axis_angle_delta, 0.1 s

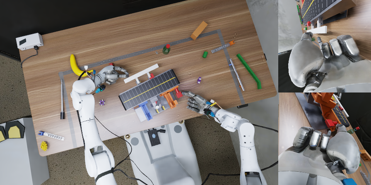R 438 -182 70, 58 81 6, 2 -9 100, 29, tips -62 -145 230, -60 -182 229, -28 -145 132, -7 -147 129, 13 -153 122. L 619 98 118, -51 -81 -29, 54 -4 -84, 23, tips -66 150 217, -66 182 218, -33 152 123, -12 154 120, 8 159 113. Camera 404 98 1133, 10 -3 -99, -28 -96 0

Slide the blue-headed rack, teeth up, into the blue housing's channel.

right position: 0.0 0.0 0.0; rotation: -0.55 0.75 0.38 0.1; gripper: 3.1; index: 0.0 0.0 0.0
left position: 0.2 0.0 0.3; rotation: -0.49 -0.83 -0.27 0.1; gripper: 2.6; thumb: 0.0 0.1 0.0; index: 0.0 -0.1 0.0; middle: 0.0 0.0 0.0
